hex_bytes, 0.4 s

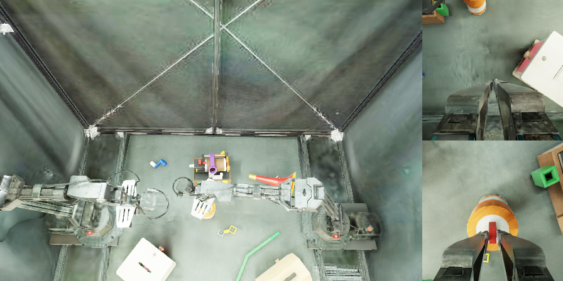R -11 1138 283, 0 100 0, 42 0 91, 9. L -239 1008 234, 30 96 -1, -2 -1 -100, 0. Camera 1245, 1 89 45, 100 -1 0

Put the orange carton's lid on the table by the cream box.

7E07C2637800800800FFF800800800800800800FFF
